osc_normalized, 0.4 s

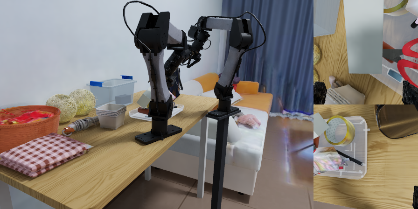R 235 -185 243, 29 44 -85, 30 -89 -35, 94. L 183 85 161, 62 16 -77, -62 -49 -61, 73. Camera -598 780 349, 72 -64 -26, -67 -75 0

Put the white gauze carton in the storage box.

[0.000, 0.000, 0.000, 0.000, 0.000, 0.000, -1.00, 0.130, -0.039, -0.117, -0.026, -0.014, -0.044, -0.54]
